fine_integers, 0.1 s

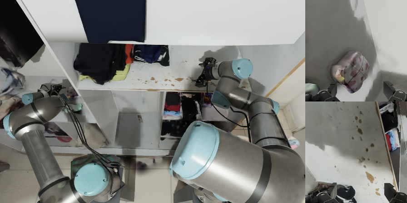R 527 -196 110, 55 33 -77, -83 34 -44, 88. L 689 758 -370, 65 -30 -70, 64 -29 71, 88. Camera -87 20 842, 51 1 -86, 3 -100 0
52657,-19615,10971,-14906,19497,-982,8760,68948,75833,-37034,20311,13060,5458,8760

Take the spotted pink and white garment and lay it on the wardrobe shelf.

52640,-19604,10973,-14898,19493,-987,8757,68876,75912,-36826,20294,13042,5463,8729
